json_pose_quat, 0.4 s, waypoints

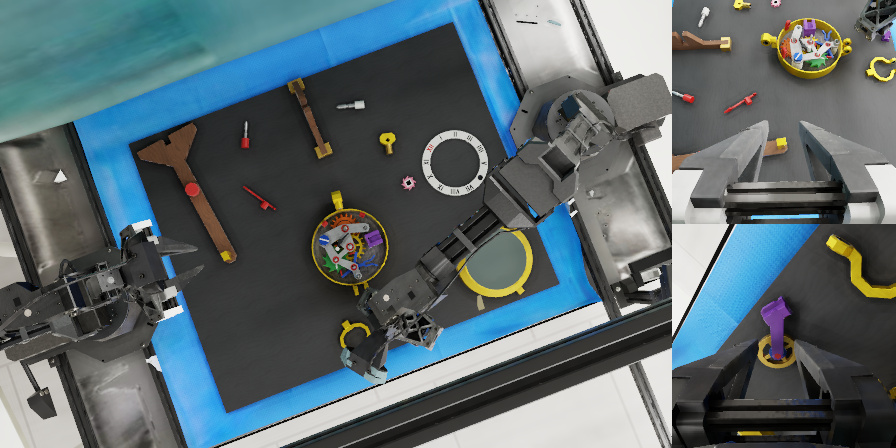R -232 -49 42, -26 -19 -95, 72 61 -32, 27. L 2 248 246, 0 -77 -63, -100 -1 1, 25. Camera -108 43 1361, 7 -2 -100, -35 -94 0
{"right": {"position": [-0.232, -0.049, 0.042], "rotation": [0.081, -0.419, -0.893, 0.143], "gripper": 0.027}, "left": {"position": [0.002, 0.248, 0.246], "rotation": [0.304, 0.642, -0.636, 0.301], "gripper": 0.025}}

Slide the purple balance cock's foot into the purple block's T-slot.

{"right": {"position": [-0.232, -0.052, 0.032], "rotation": [0.074, -0.420, -0.892, 0.149], "gripper": 0.026}, "left": {"position": [0.002, 0.248, 0.247], "rotation": [0.305, 0.642, -0.636, 0.301]}}
